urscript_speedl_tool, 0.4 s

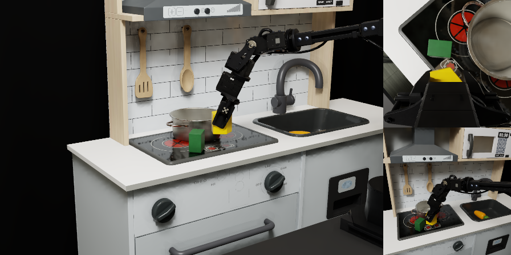R 60 283 1079, -40 91 5, 13 0 99, 40. Camera 355, 0 27 96, 100 0 0

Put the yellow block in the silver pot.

speedl(in_tool([0.039, 0.037, -0.030, -0.13, 0.02, 0.33]), a=5)
rq_move(255)
